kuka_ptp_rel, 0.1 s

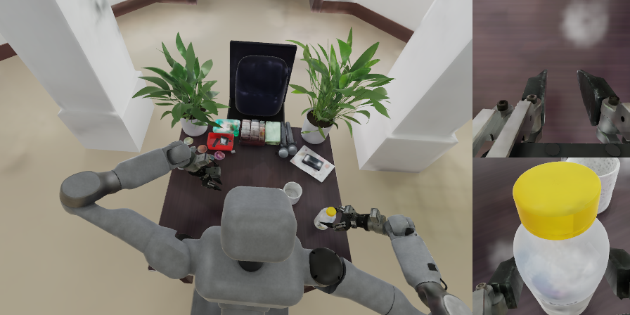R joints -149 23 94 103 49 13 -65, 284 -346 98, 28 77 -57, 94 -34 -1, 66. L joints -71 -29 111 -115 -59 18 48, 367 141 151, -1 -53 -85, -100 1 0, 30. Camera -155 40 1245, 53 3 -85, 8 -100 1

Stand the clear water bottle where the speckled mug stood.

R: PTP_REL {A1 0.04, A2 0.45, A3 0.92, A4 0.41, A5 0.17, A6 -0.82, A7 -0.64}
R: GRIP(49.9)
L: PTP_REL {A1 -0.71, A2 1.14, A3 0.70, A4 0.39, A5 1.19, A6 -0.64, A7 1.42}
L: GRIP(30.4)
